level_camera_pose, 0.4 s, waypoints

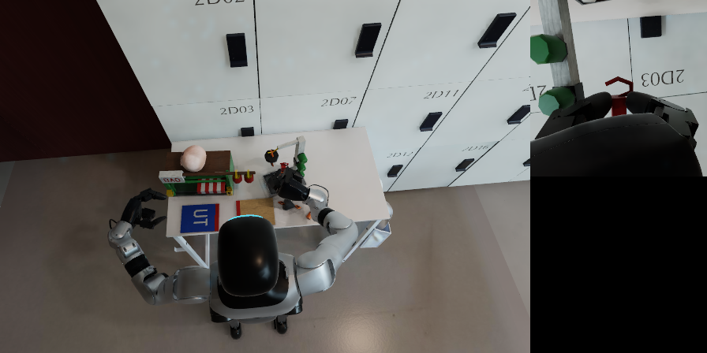R 40 950 515, -18 15 97, -98 -9 -17, 14, tips -14 76 125, -14 98 123, -50 44 58. L -338 913 367, 97 16 18, -18 2 98, 57, tips 13 50 125, 15 116 132, 46 41 54. Camera 1085, -2 89 46, 100 2 0
R510737379482515597402491483014t500500500i500500500m500500500 L416728342597516518482502598057t500500500i500500500m500500500

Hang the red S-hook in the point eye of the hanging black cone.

R507736381473503596404501473000 L416728342597516518482502598063t500501500i500499500
